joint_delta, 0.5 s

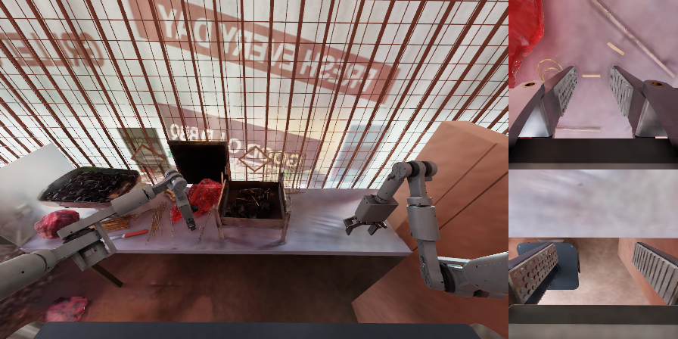R joints -76 82 118 -117 26 135 3, 430 -422 133, 0 0 -100, 0 -100 0, 81. L joints 41 82 -53 -67 -46 91 14, 542 316 22, 1 -1 -100, -87 -49 0, 39. Torso joints 154. Base. Camera 55 2 747, 79 0 -61, 0 -100 0

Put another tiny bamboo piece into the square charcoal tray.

L503504503511503489504501 B500500500
